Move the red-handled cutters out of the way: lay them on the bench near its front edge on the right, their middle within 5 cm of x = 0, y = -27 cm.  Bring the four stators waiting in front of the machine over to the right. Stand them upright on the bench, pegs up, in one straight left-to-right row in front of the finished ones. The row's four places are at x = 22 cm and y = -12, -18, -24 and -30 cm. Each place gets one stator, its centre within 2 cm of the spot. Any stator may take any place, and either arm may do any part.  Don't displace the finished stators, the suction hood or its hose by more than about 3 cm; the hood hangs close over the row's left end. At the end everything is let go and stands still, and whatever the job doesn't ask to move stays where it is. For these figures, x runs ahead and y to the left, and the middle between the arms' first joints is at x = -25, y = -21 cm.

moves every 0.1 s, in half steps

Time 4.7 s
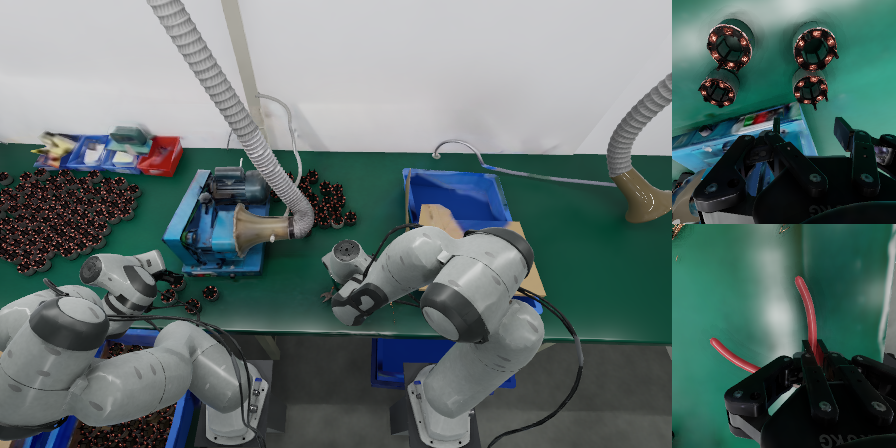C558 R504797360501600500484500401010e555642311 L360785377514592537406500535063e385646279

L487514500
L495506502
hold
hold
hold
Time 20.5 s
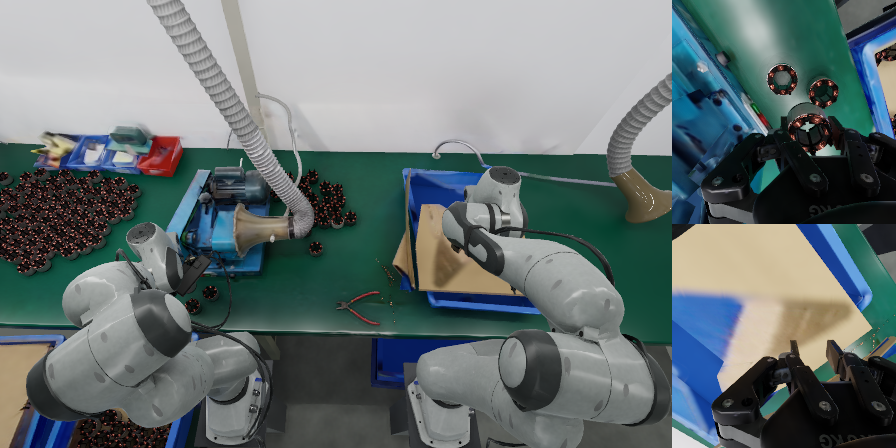C558 R592751384499600500428500430037e583639273 L380777364498600501450500413048e416638280

L625450504494498489490
L624458508497498492490
L627464510
L631476511498498499490
L631482516
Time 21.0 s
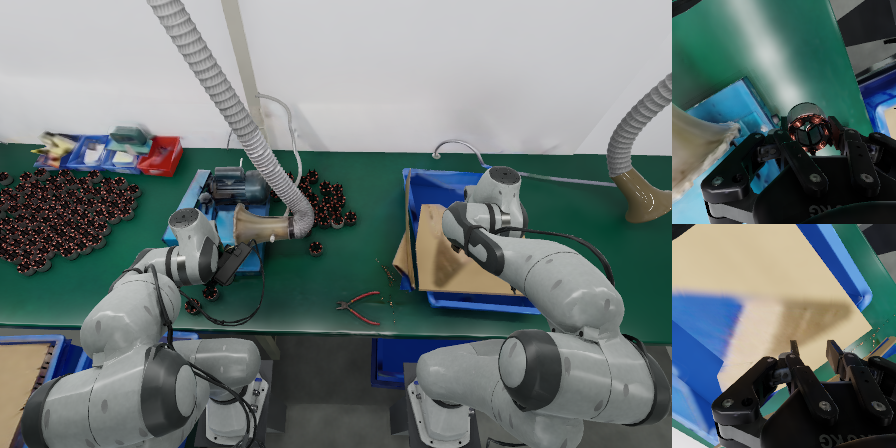C558 R592751384499600500428500430037e583639273 L412768367502600499451500413048e419641266

L631496522498498499490
L629506526
L627516529502496501490
L626518531
L626520533501498503490
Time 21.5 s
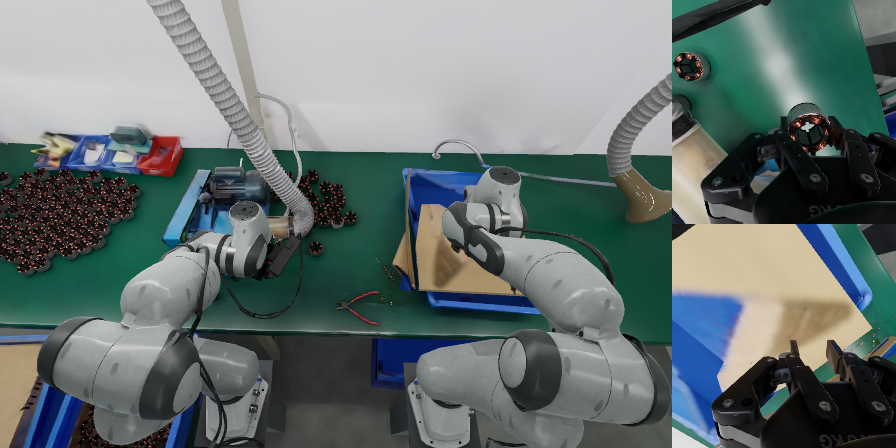C558 R592751384499600500428500430037e583639273 L446770374501600500453500412048e421638280

L623520538501498503490
L620524550
L616528555501498503490
L607530564500496504490
L604532571502496505490
